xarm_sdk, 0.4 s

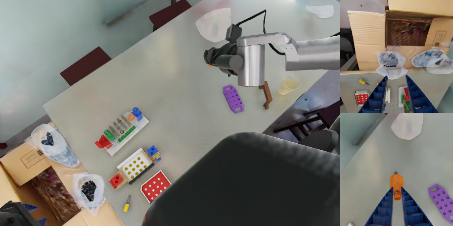R 401 -429 190, 53 -25 -81, -71 -65 -27, 14. L 350 311 190, 15 -5 -99, 99 9 14, 35. Camera 142 -1 886, 28 -23 -93, -64 -76 0
right.set_servo_cartesian([401.4, -428.7, 190.2, -161.6, -31.4, -57.7])
right.set_gripper_position(118)
left.set_servo_cartesian([350.2, 311.3, 190.5, 171.8, 3.4, 94.9])
left.set_gripper_position(293)

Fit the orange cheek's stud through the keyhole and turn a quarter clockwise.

right.set_servo_cartesian([429.2, -307.5, 199.4, -159.8, -9.3, -64.8])
right.set_gripper_position(0)
left.set_servo_cartesian([350.2, 311.3, 190.4, 171.8, 3.4, 94.9])
left.set_gripper_position(289)
